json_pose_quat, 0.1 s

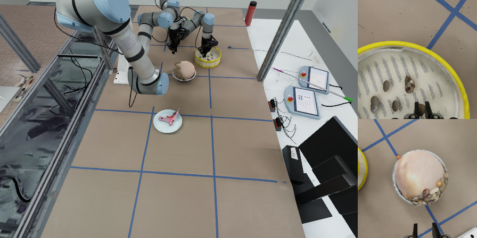R 322 8 211, 0 0 -100, -51 -86 0, 27. L 555 183 59, 0 0 -100, -82 -57 0, 13. Camera 422 -1139 995, -3 58 -82, 100 6 0
{"right": {"position": [0.322, 0.008, 0.211], "rotation": [0.001, 0.964, -0.264, -0.001], "gripper": 0.027}, "left": {"position": [0.555, 0.183, 0.059], "rotation": [0.000, -0.885, 0.466, 0.000], "gripper": 0.013}}

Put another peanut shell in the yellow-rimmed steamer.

{"right": {"gripper": 0.028}, "left": {"position": [0.556, 0.184, 0.063], "rotation": [0.001, -0.885, 0.465, 0.000], "gripper": 0.000}}
